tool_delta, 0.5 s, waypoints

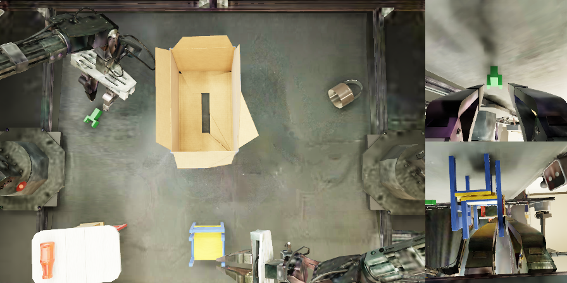R 10 745 -189, -84 54 -1, 1 0 -100, 7. L -289 798 181, -31 83 -46, 83 1 -55, 31. Camera 848, -1 99 10, 100 1 0

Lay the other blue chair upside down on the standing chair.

R502490501500500501493 L499500500500501500501
